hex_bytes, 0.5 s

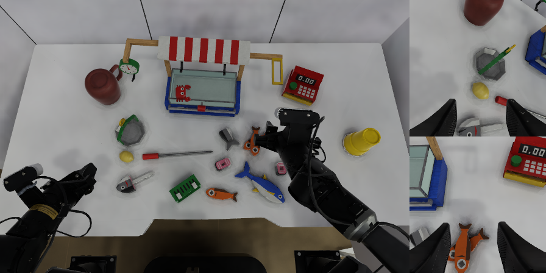R 182 600 222, -1 69 72, 100 6 -4, 42. L -274 587 106, 9 70 71, 86 -41 30, 44. Camera 757, 0 95 31, 100 0 0

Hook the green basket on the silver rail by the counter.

6D061368996185470A5738008008008008008008C9
